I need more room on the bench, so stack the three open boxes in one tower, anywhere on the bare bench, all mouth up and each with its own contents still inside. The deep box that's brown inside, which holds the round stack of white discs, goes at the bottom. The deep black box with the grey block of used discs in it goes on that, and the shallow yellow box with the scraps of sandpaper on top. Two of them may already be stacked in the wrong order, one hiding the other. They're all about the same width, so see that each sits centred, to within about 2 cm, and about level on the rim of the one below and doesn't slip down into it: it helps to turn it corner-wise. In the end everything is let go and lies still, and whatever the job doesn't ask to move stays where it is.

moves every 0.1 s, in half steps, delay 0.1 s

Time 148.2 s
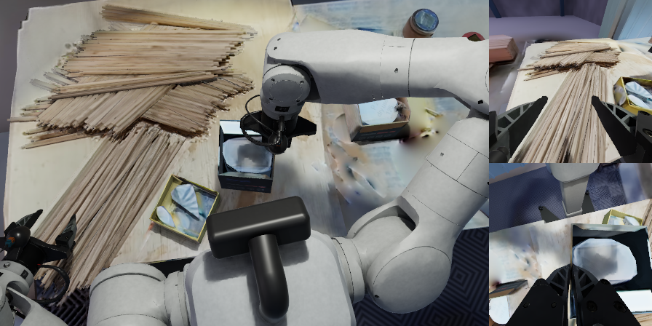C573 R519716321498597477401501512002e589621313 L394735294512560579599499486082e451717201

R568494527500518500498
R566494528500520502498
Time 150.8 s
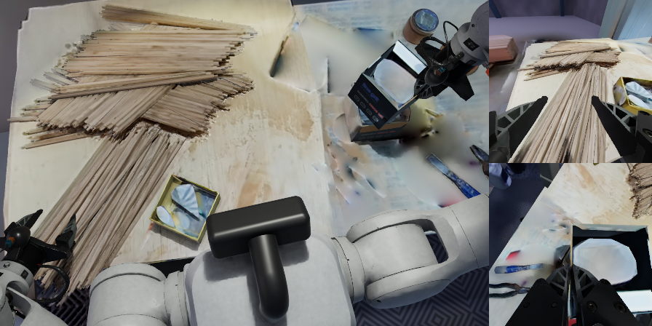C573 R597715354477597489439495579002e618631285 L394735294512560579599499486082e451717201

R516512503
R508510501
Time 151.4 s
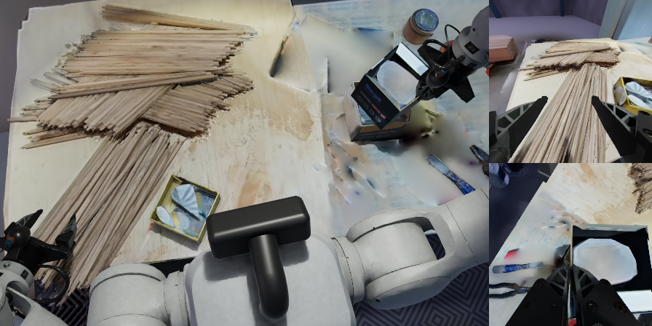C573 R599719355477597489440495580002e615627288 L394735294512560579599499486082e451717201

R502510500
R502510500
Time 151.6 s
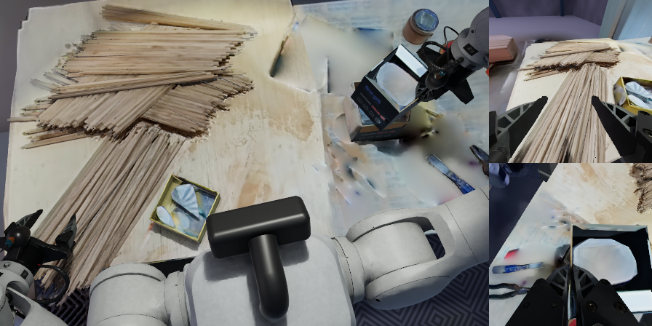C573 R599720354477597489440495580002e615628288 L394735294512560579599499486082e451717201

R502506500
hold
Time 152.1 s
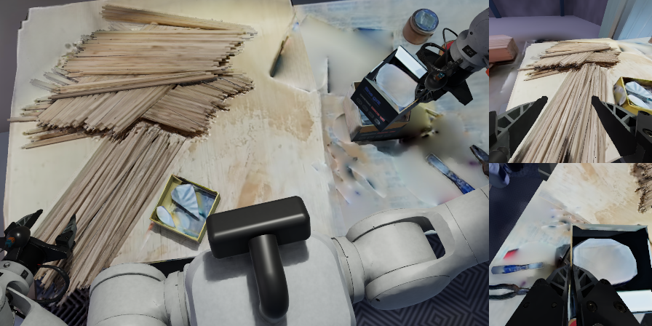C573 R599721354477597489440495580002e615628288 L394735294512560579599499486082e451717201

R500500502500502498533
R502500500498502498523
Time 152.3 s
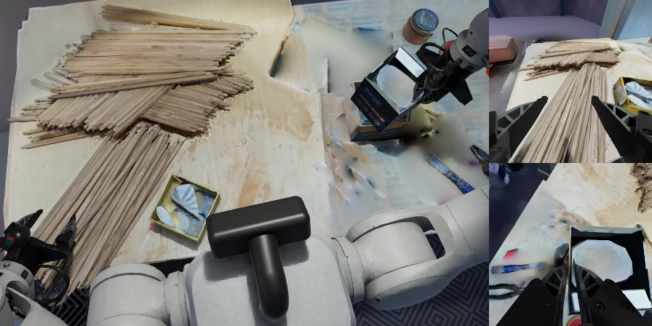C573 R599721354477597489440495580019e615628288 L394735294512560579599499486082e451717201

R502502498498502500505
hold
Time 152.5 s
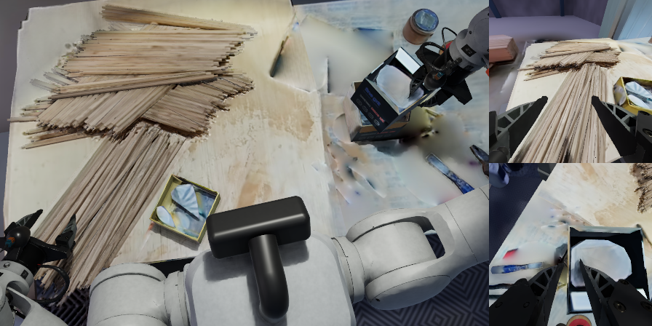C573 R599721355478597489440495580033e615628288 L394735294512560579599499486082e451717201

hold
hold
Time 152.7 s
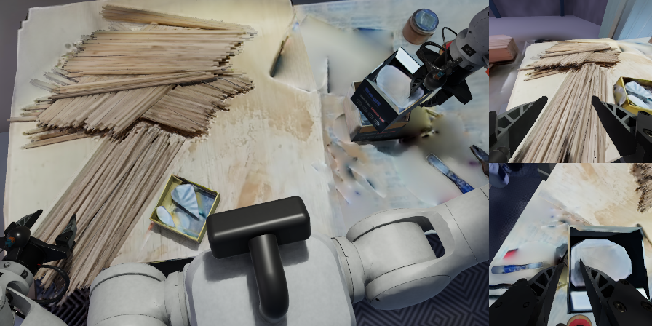C573 R599721355478597489440495580033e615628288 L394735294512560579599499486082e451717201

R504484501
R506470503
R508446510
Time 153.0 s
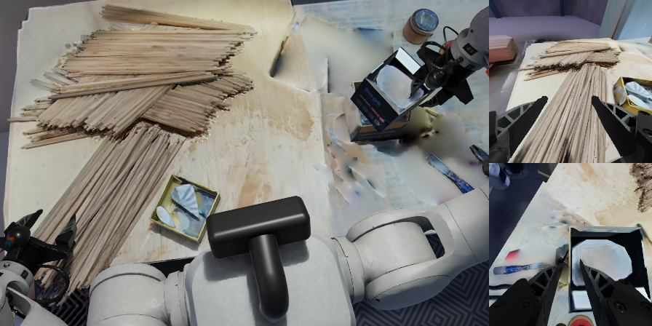C573 R600719354478597488441496581033e615627288 L394735294512560579599499486082e451717201

R508432510
R506454509
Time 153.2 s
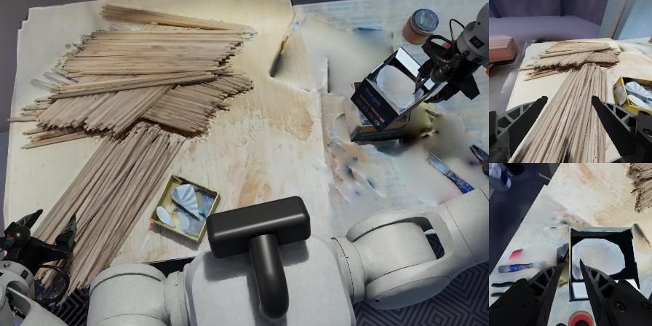C573 R601714355477597488442496581033e614625288 L394735294512560579599499486082e451717201

R503484505e490484500
Re494490501
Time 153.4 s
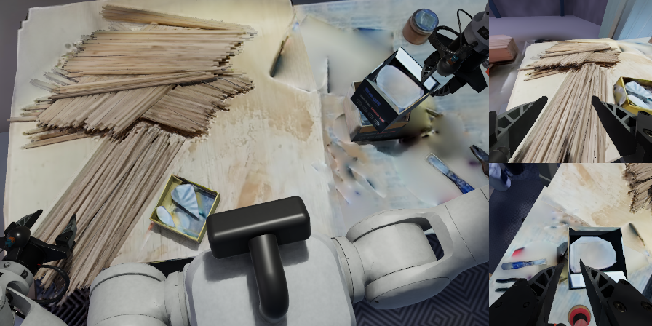C573 R601710356478597489442496581033e613624288 L394735294512560579599499486082e451717201

hold
hold
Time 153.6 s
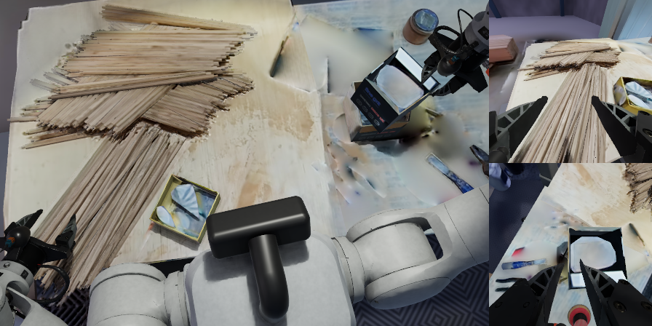C573 R601710356478597489442496581033e612623288 L394735294512560579599499486082e451717201

hold
R475494489500494502500
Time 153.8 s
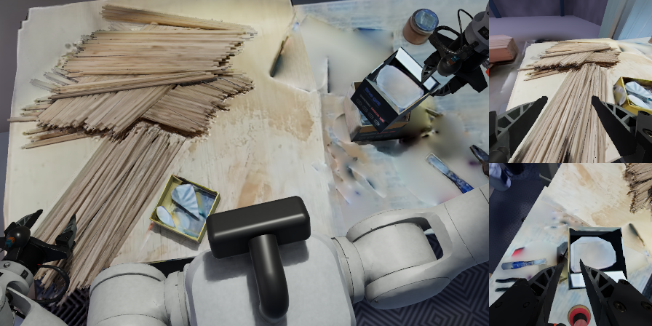C573 R601710356478597489441496581033e612623287 L394735294512560579599499486082e451717201

R453488479498492502500
R438488473498492502500
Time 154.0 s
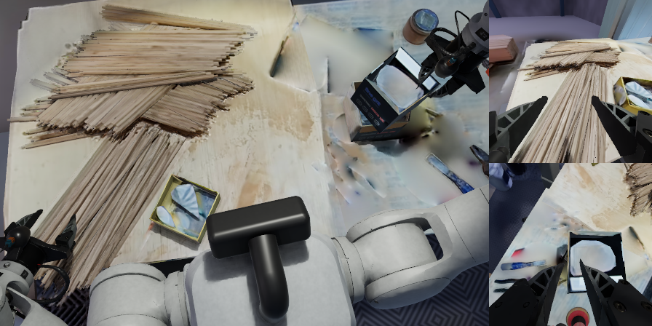C573 R598709354477597488439496579033e612622287 L394735294512560579599499486082e451717201

R436494470497494504500
R435496468497494504500e481468493
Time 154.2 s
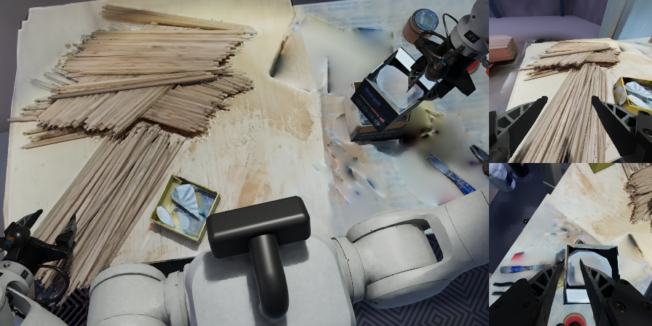C573 R590708351476596486436496577033e611619285 L394735294512560579599499486082e451717201

R434500470498492502500e478468498
R437506468496492501500
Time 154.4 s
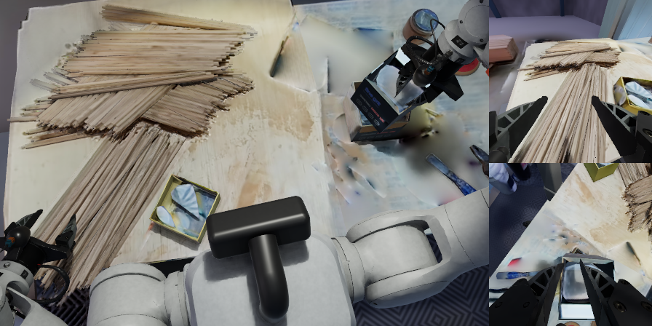C573 R585708348476596485435495576033e610618285 L394735294512560579599499486082e451717201

R435510468495494503500
R458506482
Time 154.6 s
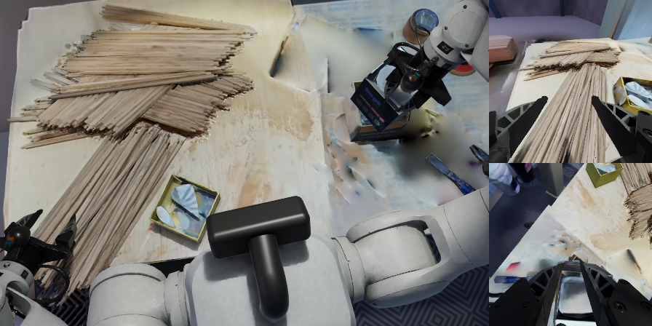C573 R579709345475595482433496574033e609616285 L394735294512560579599499486082e451717201

R458510482498496502500
R447516476498494502500
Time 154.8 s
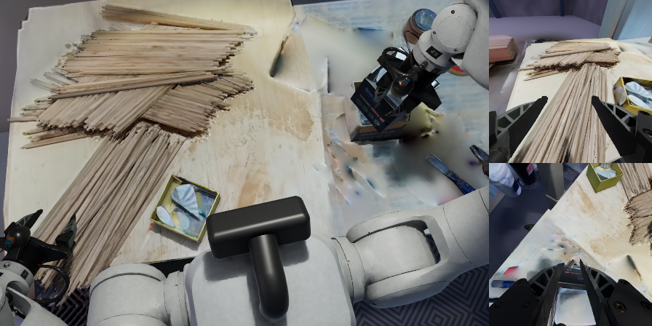C573 R574710343475595481432496573033e608615285 L394735294512560579599499486082e451717201

R437518468496492501500
R461512481
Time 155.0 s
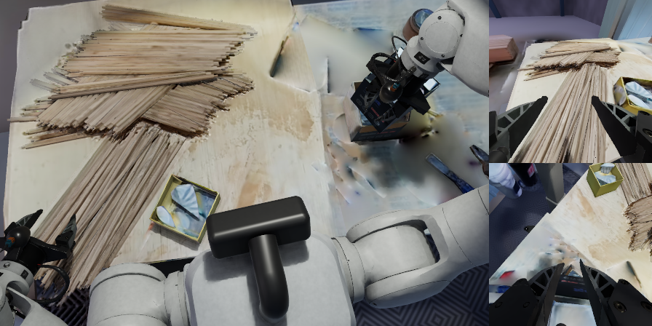C573 R568712340474594480430496571033e607615286 L394735294512560579599499486082e451717201

R461512481498496500500
R447516476498494502500
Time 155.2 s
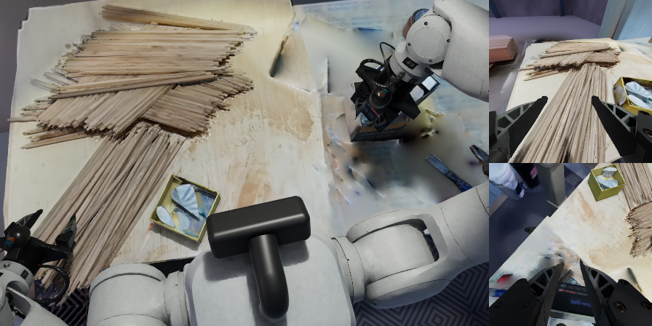C573 R564713338474594478428497570033e607615287 L394735294512560579599499486082e451717201

R436520470498492502500
R461514481
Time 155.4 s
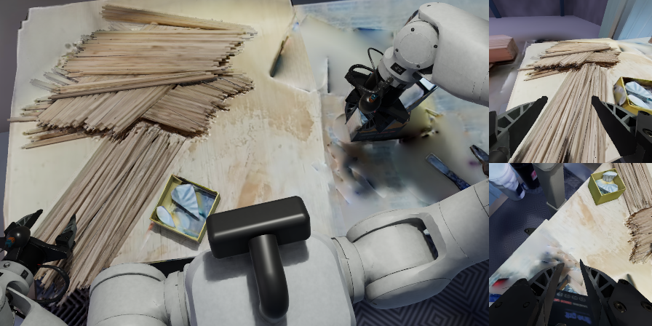C573 R558715336474594477427496568033e606614288 L394735294512560579599499486082e451717201

R461514481498494502500e499508516
R447518476496494501500e496512524
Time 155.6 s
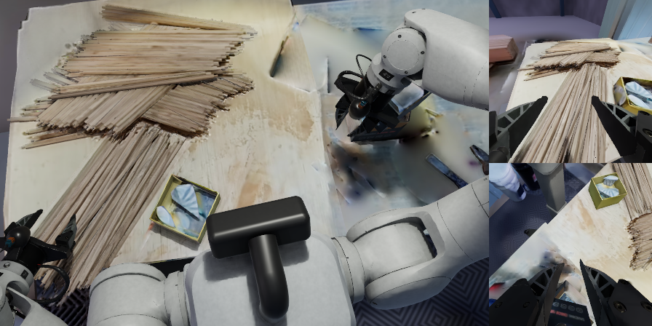C573 R554716333474593475425497566033e605614290 L394735294512560579599499486082e451717201

R436522470496494501500
R461514481
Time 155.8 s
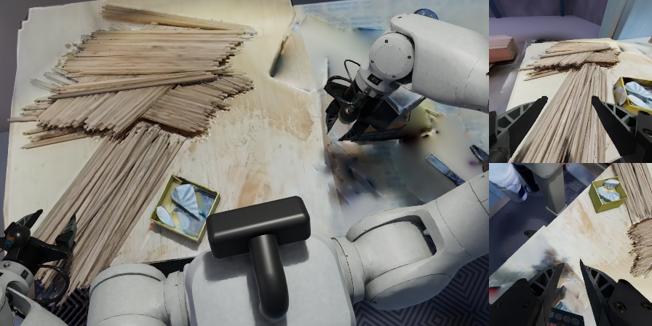C573 R548718331474593474424497565033e604615292 L394735294512560579599499486082e451717201

R461514479498494502500
R445518476498494502500
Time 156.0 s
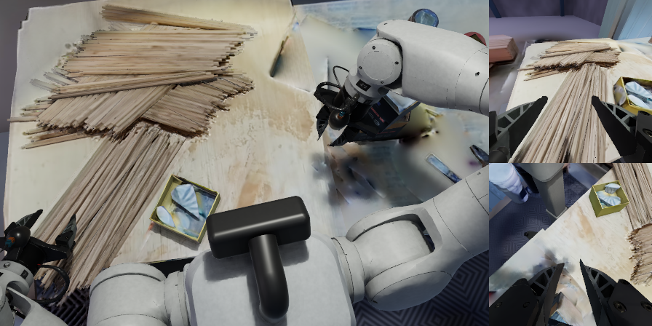C573 R544719329474592472423497563033e603615295 L394735294512560579599499486082e451717201

R437522468496492501500
R461514481
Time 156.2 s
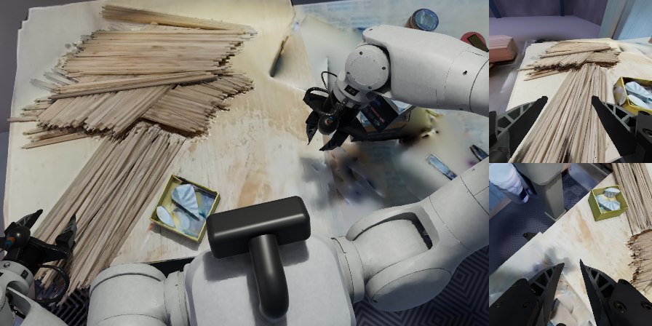C573 R538721326474592471421497561033e600615297 L394735294512560579599499486082e451717201

R461514481496496499500
R447518476498496502500e477510535
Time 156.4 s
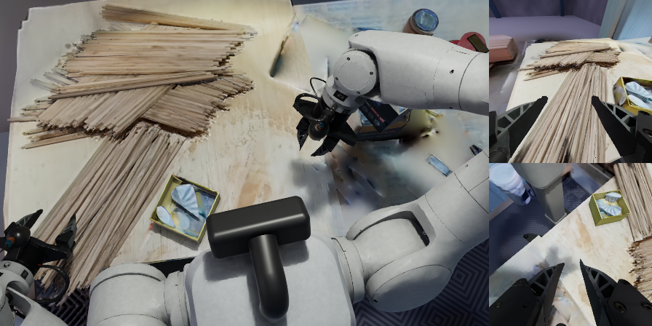C573 R534722324474591469420497560033e598615300 L394735294512560579599499486082e451717201

R439522469496492501500e471512539
R461514479
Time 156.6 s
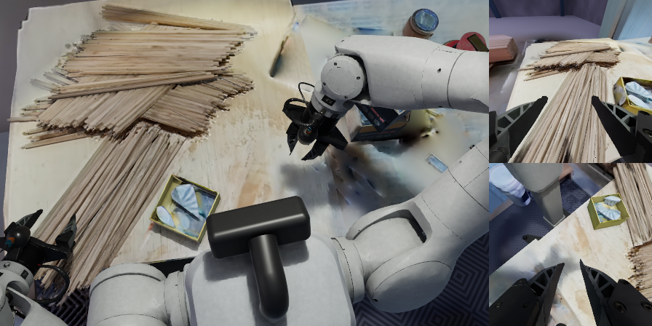C573 R527725320474591467418497557033e595616304 L394735294512560579599499486082e451717201

R461514481498496500500
R447518478498496502500
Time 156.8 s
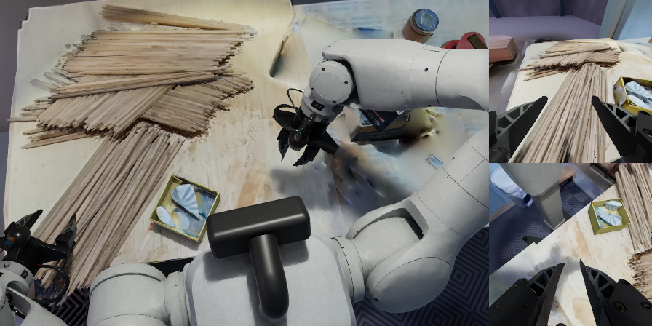C573 R523726319474590466417498556033e592617307 L394735294512560579599499486082e451717201

R437522468496492501500
R461516481
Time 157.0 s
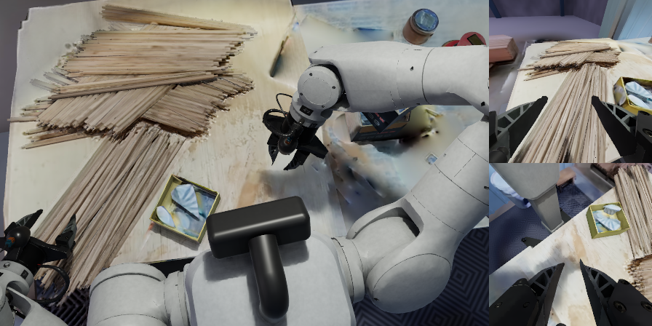C573 R517728315474589463416498554033e588617310 L394735294512560579599499486082e451717201

R460516483498494500500
R447520478498494500500
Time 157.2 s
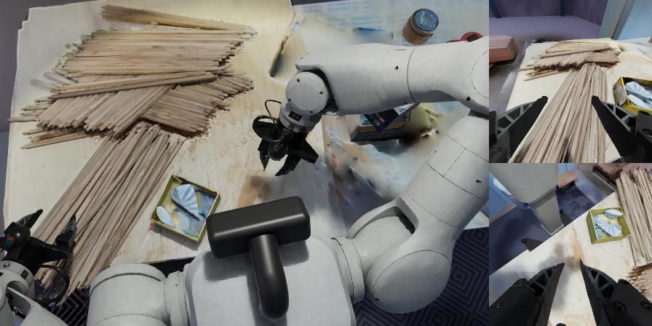C573 R514729314475589462415498553033e584618313 L394735294512560579599499486082e451717201

R438522471496492499500e452524538
R462514483e477520524
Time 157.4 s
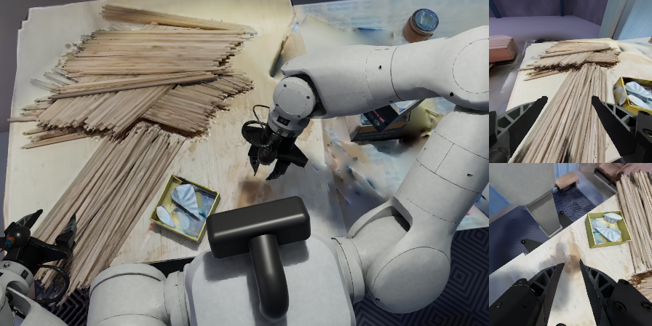C573 R507731311476589460413499550033e579619317 L394735294512560579599499486082e451717201

R460518483498496502500
R449528479498496502500
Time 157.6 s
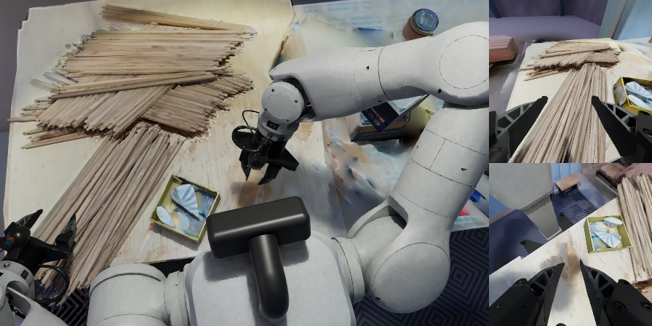C573 R504732310476588459413499549033e577621319 L394735294512560579599499486082e451717201

R440532471496494501500
R464520483
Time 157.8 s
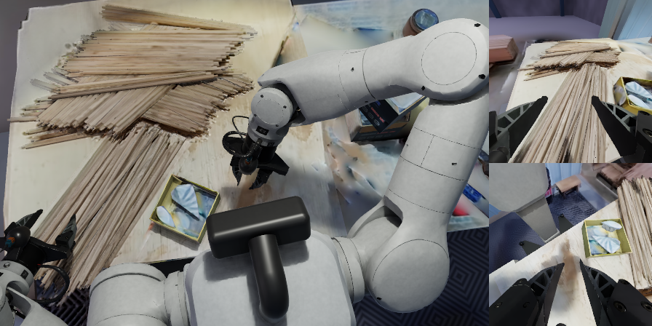C573 R499735307476587458412498547033e572623321 L394735294512560579599499486082e451717201

R466526486498496500500
R454538484498496500500
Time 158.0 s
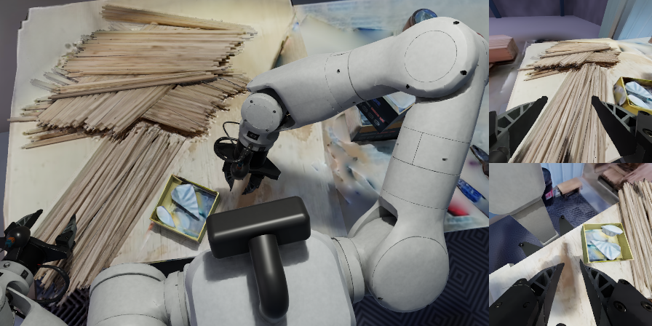C573 R494738305477587456411499545033e566626324 L394735294512560579599499486082e451717201

R449542477498494500500
R466528486
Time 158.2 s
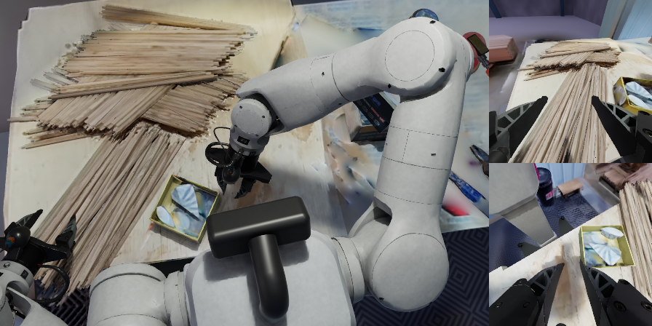C573 R490741303477586455410499543033e562628326 L394735294512560579599499486082e451717201

R474524489500498500500e475528514
R473526491e476528512
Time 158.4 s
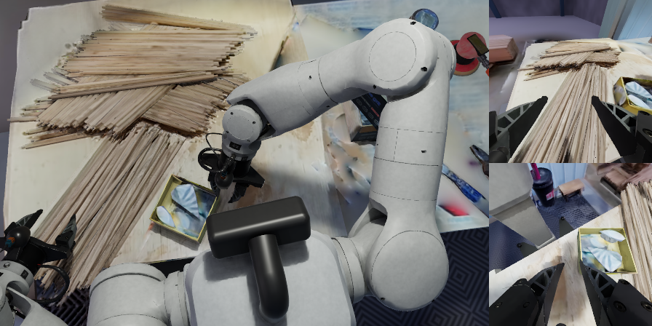C573 R487743301478586454409499542033e559631327 L394735294512560579599499486082e451717201

R474524489498498500500
R479520492
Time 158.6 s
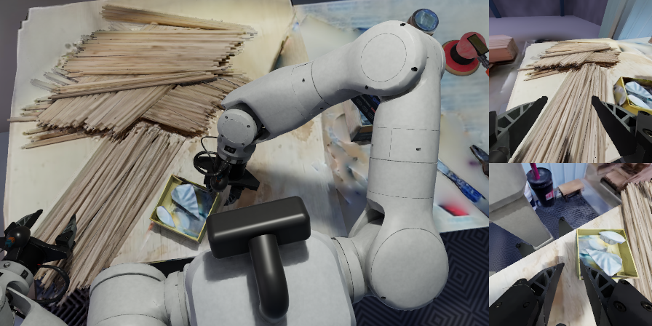C573 R485746300478586454409499542033e556634328 L394735294512560579599499486082e451717201

R483516493
R487512494500498500500
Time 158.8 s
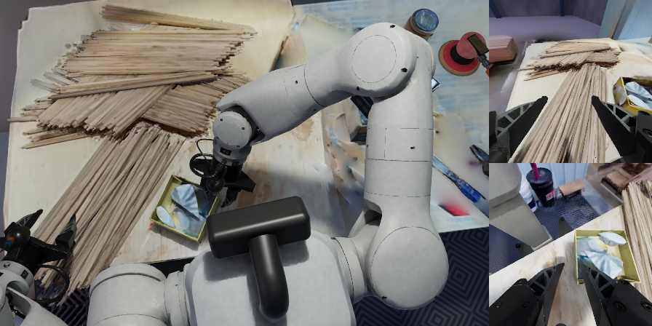C573 R483748299478586453409499541033e554635329 L394735294512560579599499486082e451717201

R488510498
R490508498
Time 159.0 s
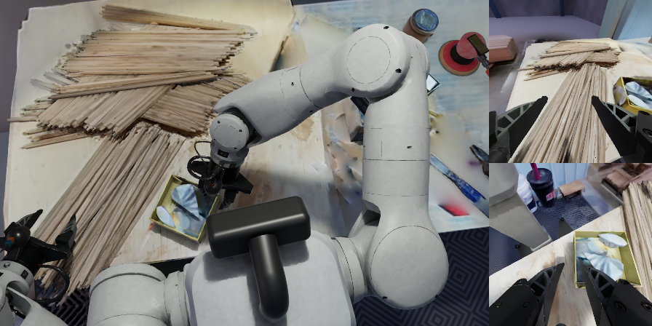C573 R482749299479585453409499540033e553636329 L394735294512560579599499486082e451717201

R492508497e476494496
R492508499e474492495
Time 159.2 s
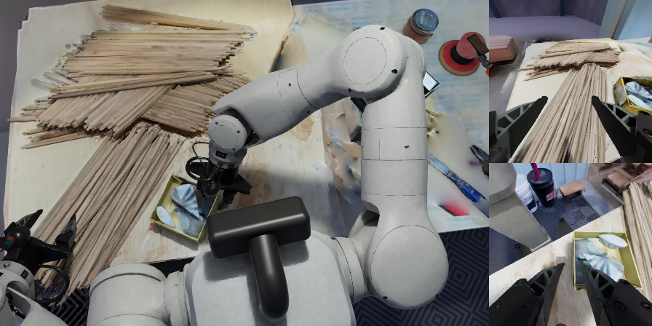C573 R481749298479585453408500540033e551637329 L394735294512560579599499486082e451717201

R494508499500498500500
R492506499
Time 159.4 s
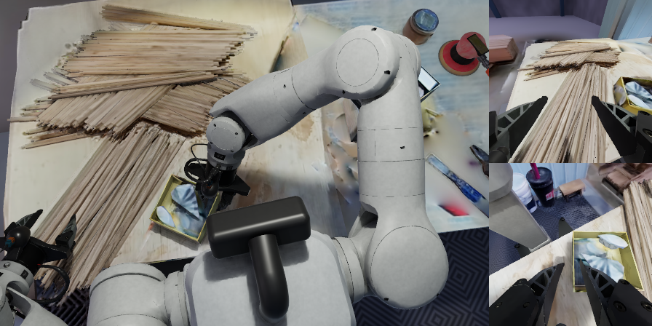C573 R480750298479586453408500540033e549636329 L394735294512560579599499486082e451717201

R496504499
hold
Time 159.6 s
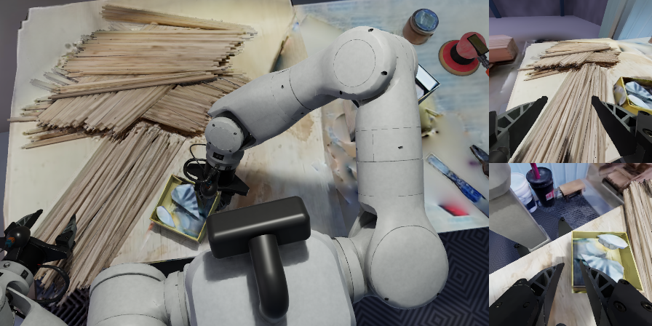C573 R480751298479586453408500540033e548636329 L394735294512560579599499486082e451717201

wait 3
R495518493
R492532488
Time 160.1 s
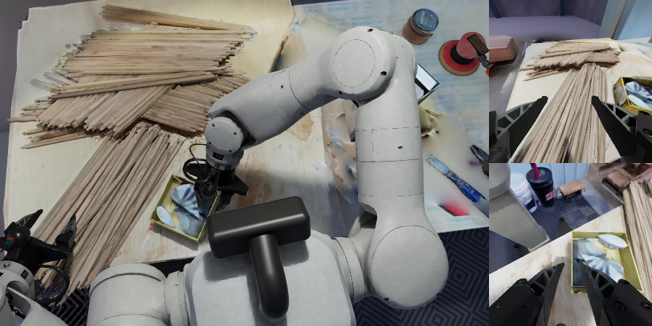C573 R479752298479585453408499540033e547638329 L394735294512560579599499486082e451717201

R496526491
R497522495e474504497
